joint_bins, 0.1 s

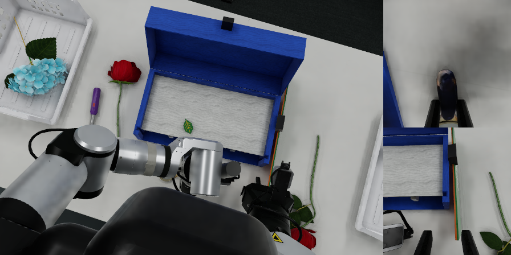R joints -19 -55 62 -128 22 67 -7, 260 -179 136, 67 6 -74, 9 -100 0, 38. L joints -63 12 -79 -66 44 77 88, 235 22 19, -4 17 -98, -97 -24 -1, 22. Camera 168 -9 1071, 19 6 -98, 30 -95 0

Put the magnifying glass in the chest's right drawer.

128 128 128 128 128 128 128 105 123 135 126 110 135 136 118 0
